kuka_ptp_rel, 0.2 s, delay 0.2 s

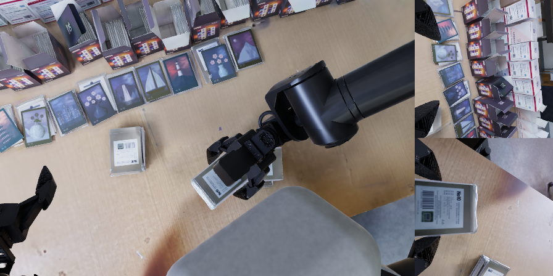R joints 83 -137 -50 -130 -48 26 16, 222 -25 110, -17 49 -86, 94 34 0, 83. L joints 21 11 30 -153 -14 74 -55, 369 349 234, 77 -19 -61, -25 -97 -2, 92. Camera 187 21 1020, 15 -5 -99, -32 -95 0

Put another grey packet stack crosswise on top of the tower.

R: PTP_REL {A1 -1.90, A2 -0.19, A3 2.60, A4 3.71, A5 6.85, A6 -7.75, A7 7.39}
R: GRIP(66.1)
